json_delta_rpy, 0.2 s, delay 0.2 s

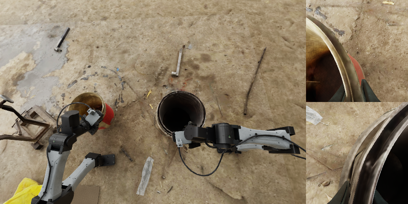R 75 -94 278, 16 52 -84, 98 3 20, 17. L 224 343 251, 51 -37 -78, -73 -66 -17, 14. Camera 1 -3 1005, 35 4 -93, -10 -99 -8

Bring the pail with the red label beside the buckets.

{"right": {"position": {"x": -0.6, "y": -0.4, "z": -0.5}, "rotation": {"roll": 0.0, "pitch": 0.2, "yaw": 0.2}, "grip": 0.36}, "left": {"position": {"x": -18.6, "y": -20.0, "z": 5.4}, "rotation": {"roll": 0.6, "pitch": -0.1, "yaw": -4.3}, "grip": 0.00}}
